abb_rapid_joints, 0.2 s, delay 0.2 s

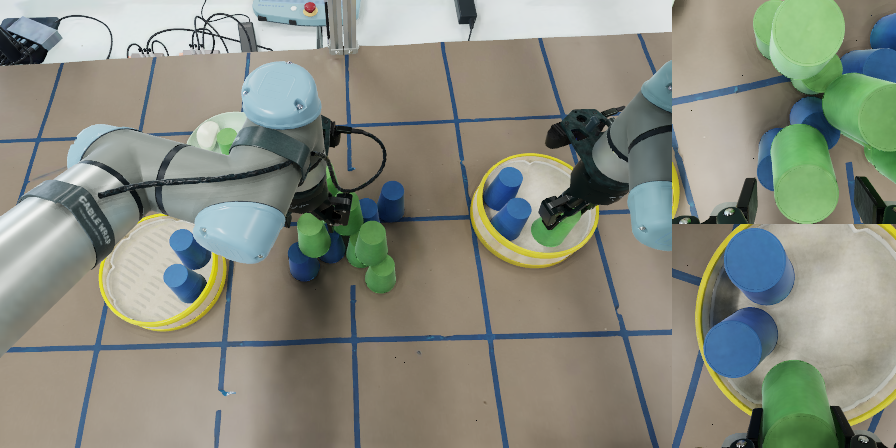R joints 75 -86 117 -122 -90 -35, 485 -360 135, 0 0 -100, 34 -94 0, 48. L joints -109 -103 -102 -65 90 -9, 477 63 167, 0 0 -100, -18 -98 0, 68. Camera 188 -5 813, 40 4 -91, -2 -100 -5
T_ROB_R: MoveAbsJ [75.4,-85.5,116.9,-121.8,-89.5,-35.0], vmax, fine, tool0;
T_ROB_R: g_MoveTo 47.7;
T_ROB_L: MoveAbsJ [-109.3,-103.4,-101.8,-65.0,90.2,-8.9], vmax, fine, tool0;
T_ROB_L: g_MoveTo 67.8;

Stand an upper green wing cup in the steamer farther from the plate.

T_ROB_R: MoveAbsJ [75.4,-82.0,119.9,-128.1,-89.5,-35.0], vmax, fine, tool0;
T_ROB_R: g_MoveTo 8.4;
T_ROB_L: MoveAbsJ [-109.3,-104.7,-103.5,-61.9,90.2,-8.9], vmax, fine, tool0;
T_ROB_L: g_MoveTo 68.1;
